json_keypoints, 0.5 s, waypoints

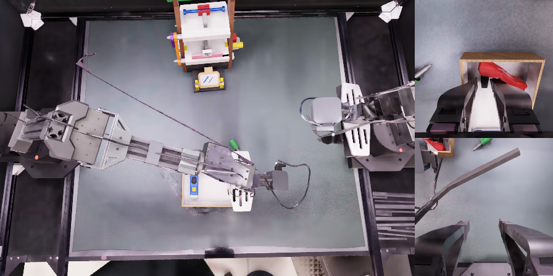R -18 -237 187, -1 34 -94, 100 0 -1, 36. L -125 -51 20, 0 0 -100, -100 2 0, 16. Camera -160 30 802, 21 0 -98, -2 -100 0
{"right": {"points": [-17.0, -277.6, 299.7, -45.5, -236.7, 187.1, 10.1, -236.6, 186.7]}, "left": {"points": [-124.9, -50.5, 140.4, -143.3, -50.3, 20.4, -106.8, -51.1, 20.3]}}

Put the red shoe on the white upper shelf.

{"right": {"points": [-17.2, -277.7, 299.7, -45.9, -236.7, 187.1, 10.0, -236.6, 186.8]}, "left": {"points": [-125.5, -50.3, 139.5, -135.6, -50.1, 19.6, -115.6, -50.6, 19.5]}}
